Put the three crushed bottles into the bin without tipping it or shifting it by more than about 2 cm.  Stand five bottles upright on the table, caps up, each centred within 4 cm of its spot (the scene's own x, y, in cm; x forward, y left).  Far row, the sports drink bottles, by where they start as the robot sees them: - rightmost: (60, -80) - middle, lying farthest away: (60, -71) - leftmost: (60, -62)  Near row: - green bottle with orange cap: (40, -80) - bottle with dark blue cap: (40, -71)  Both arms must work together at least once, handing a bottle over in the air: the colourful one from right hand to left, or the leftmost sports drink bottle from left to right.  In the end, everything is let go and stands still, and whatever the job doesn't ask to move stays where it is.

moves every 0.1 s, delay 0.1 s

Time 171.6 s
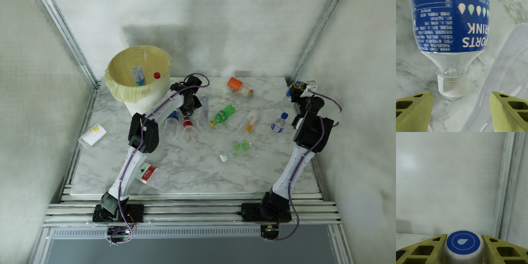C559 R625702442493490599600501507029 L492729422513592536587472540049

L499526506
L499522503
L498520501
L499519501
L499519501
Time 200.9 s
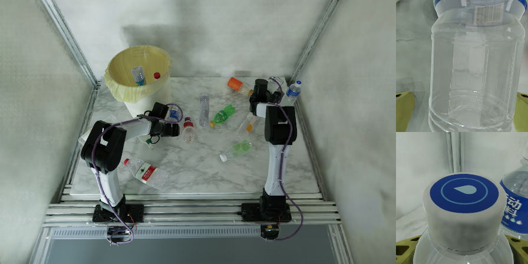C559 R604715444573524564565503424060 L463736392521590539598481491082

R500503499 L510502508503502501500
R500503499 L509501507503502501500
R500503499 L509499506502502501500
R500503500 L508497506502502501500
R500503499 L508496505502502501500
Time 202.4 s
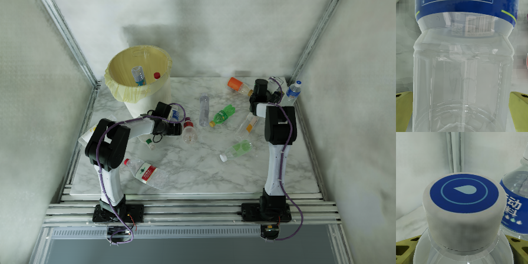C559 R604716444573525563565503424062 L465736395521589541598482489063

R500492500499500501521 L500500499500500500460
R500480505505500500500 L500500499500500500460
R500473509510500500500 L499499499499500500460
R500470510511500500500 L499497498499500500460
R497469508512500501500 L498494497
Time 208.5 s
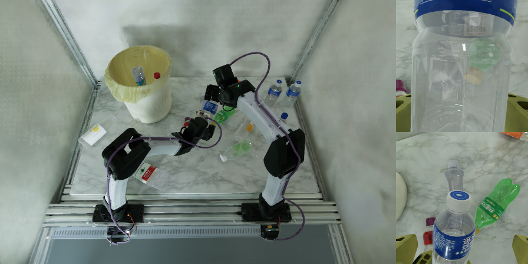C559 R523685404490581558596522486082 L509716392537549579591497459061

R487472513510500509500 L502475502503499493490
R487472513510500509500 L502476502503499493490
R487472512510500509500 L502476502503499493490
R488473512509500508500 L502476502503499493490
R490478509508500506500 L502479502502499494490
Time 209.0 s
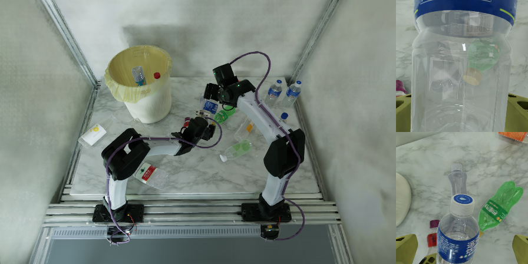C559 R521682406487578562595527486082 L509713392538548579591495460061

R493485505505500504500 L502487502502500496490
R496494501502499502500 L501495502
R500497499
R501497499 L501502500
R502498500 L500502500
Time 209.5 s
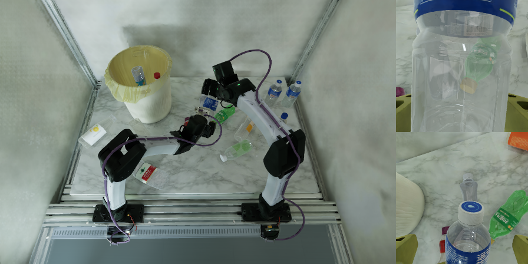C559 R519679407484575564594531488082 L509710393539545580591492460061

R502498499 L500502500
R502498499 L500502500
R502498500 L500503500
R502498500 L500504500
R502498499 L500504499
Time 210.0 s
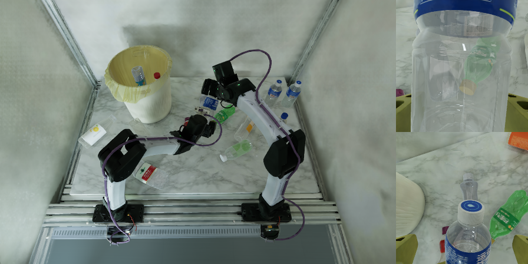C559 R519679407484575565594531488082 L510709393539544581591492460061

R501499499 L500504499
L500504499
L499504499
L499504499
L499504500
L499504499
L499504499
L499504499
R500505506502502501474 L499504500
R500511512504503503474 L499504499
R499518516503503503486 L500504499
R499524516502503502500 L499504499
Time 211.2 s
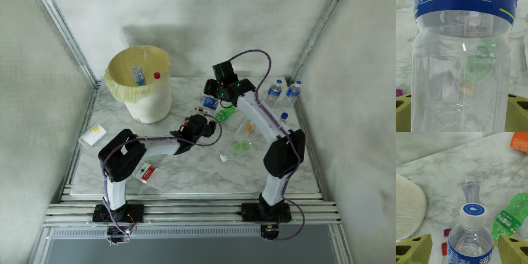C559 R518680409483573566594532489057 L510709393539544581591492460061

R500521516501503502500 L499503499
R500524516 L499503500
R500528514497502500500 L500502500
R500533513496502499500
R500536512495502499500
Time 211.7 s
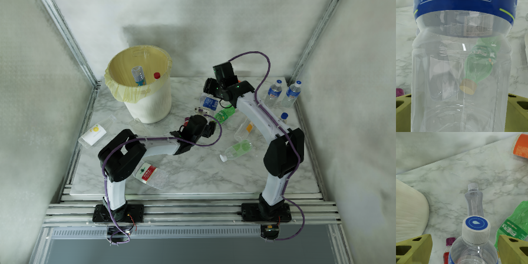C559 R518681412482570569593534489057 L510709393539544581591492460061

R500533511495502499500
R500532511496502499500
R500532511496502499500
R500531510496502499500
R501529508496502499500
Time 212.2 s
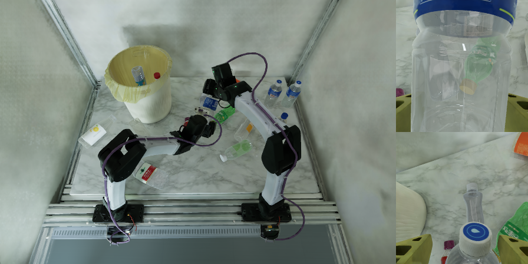C559 R517684414483570569593534489057 L510709393539544581591492460061

R501527507496502499500
R502526506496502499500
R502527506495502499500
R502527506495501499500
R502524504495501499500
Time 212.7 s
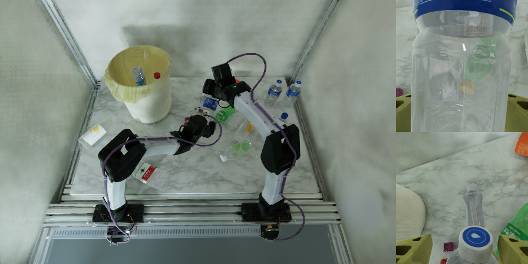C559 R518687416483571568593534488057 L510709393539544581591492460061

R501515501497501499500
R499504500
R499498500
R499498500
R499499499
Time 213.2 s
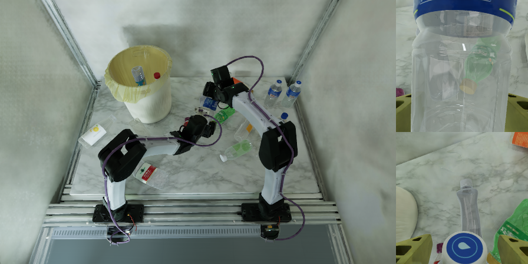C559 R518691416484573566593533486057 L510710393539544581591492460061

R499499499
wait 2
R500499499500500500460
R500499499500500500460
R500499500500500500462
R500499500500500500472
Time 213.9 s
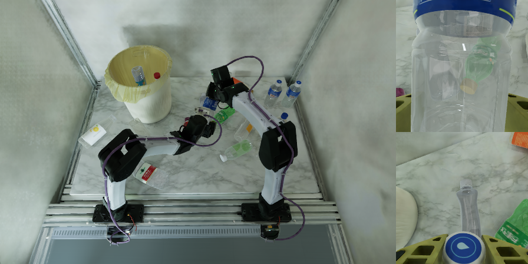C559 R518691416485573566593533485029 L509710393539544581591492460061

R500499500500500500472
R500499500500500500472
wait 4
L500500500500500500526
L500500500500500500526
L500500500500500500522
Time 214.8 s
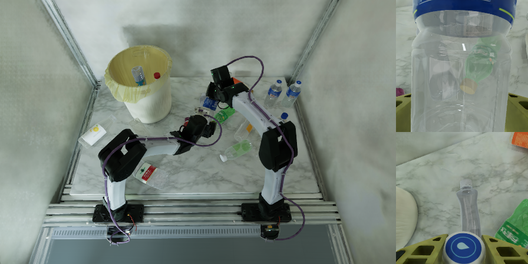C559 R518691416485573566593533485029 L509710393539544581591492460085

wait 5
L493496487498499501500
L486493474497498502500
L476491464493498501500
L471483459492497499500
L467476462492495496500
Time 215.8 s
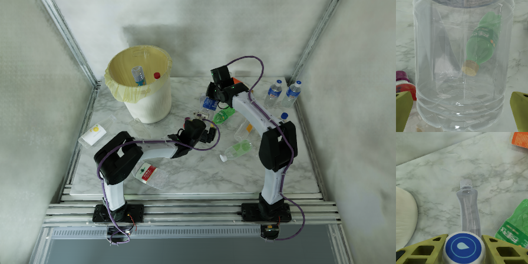C559 R518691416485573566593533485029 L505711385538551577591493459085

L473482472493495497500
L468496476488494497500
L462507479483492497500
L462510480483493497500
R502492511507498503490 L458509483481491496500
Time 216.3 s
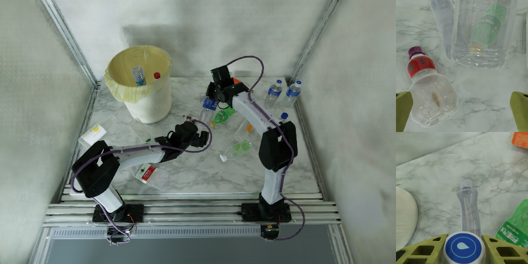C559 R518691416485573566593533486029 L495708376536559572593485466085

R504485522513497505490 L455509485479490495500
R503484523514497505490 L462509486482491496500
R514483527518497504490 L462509484481491496500
R522482528520496503490 L462510481481491496500
R524481527521496503490 L462508482481491496500
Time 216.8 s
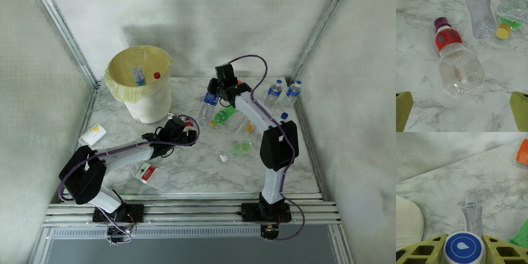C559 R522690424481565574592538490029 L481711375531571563595476480085

R529470526524496502490 L458507481480489496500
R529460524528496502490 L457508478479488496500
R521460517525496502490 L465506480482490496500
R520459512524496501490 L464504478481490496500
R520459510524496500490 L461504476479489496500
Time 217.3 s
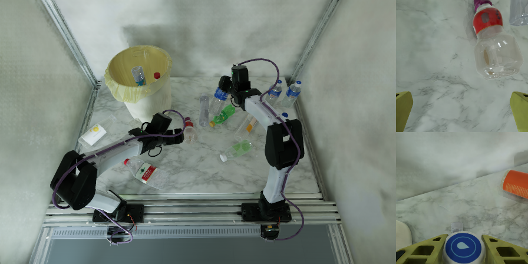C559 R534688433480551584591541497029 L467714372526582551596471499085

R515464505520496500490 L468502479483490496500
R520465505520497499490 L467498478482489496500
R522465504522497498490 L467495477481488494500
R527466503523498496490 L460493477479485494500
R531467503524499495490 L459491477478484493500
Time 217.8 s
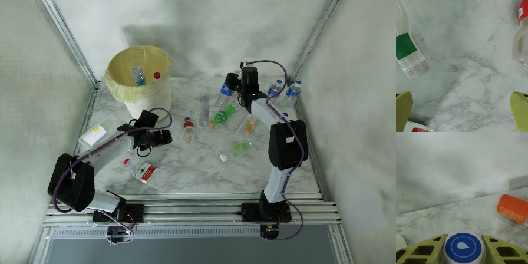C559 R543686436480538590592540504029 L452718368522591534593470521085

R530467503525499493490 L463489475478484493500
R529468501525499492490 L465490473477484493500
R528471500525500490490 L467492472475485493500
R528475500524500489490 L469495471474485492500
R529480501523502488490 L470498471472485492500
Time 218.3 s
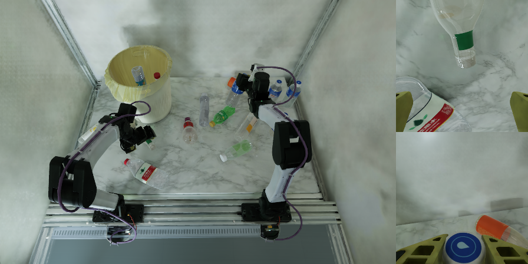C559 R555685438484523596595531508029 L436715365523596519583471548085

R531486502521503487490 L472497470472486492500
R533495503519505486490 L473495472473487491500
R535507504517506484490 L474493472473487490500
R536518503515508484490 L475493473473487490500
R537521502513509484490 L477492473473487489500
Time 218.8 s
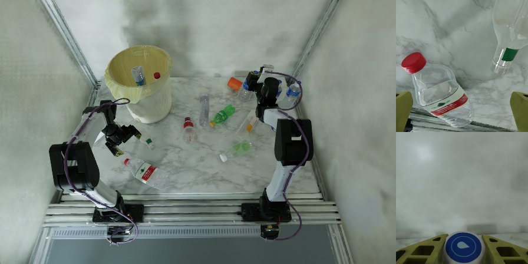C559 R569685440493507600598516506029 L422717362529596498568481571085

R527512500511507487490 L488491475478492491500
R522512498510507489490 L488492476479492490500
R519514496509506491490 L488492478479492490500
R516516495507506493490 L489492480481492491500
R515522495504505495490 L492496481482493491500
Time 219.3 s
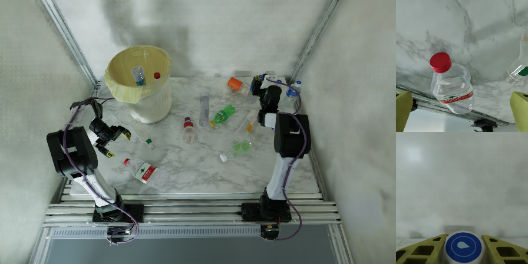C559 R576693442498501600600506502029 L412719361537592485556491582085

R512519495504504496490 L497496481484494492500
R509516495504504496490 L498496483486494492500
R508512494503503497490 L501494483488495493500
R507511493502503497490 L506494482490497494500
R507508494502503497490 L509494482491498494500
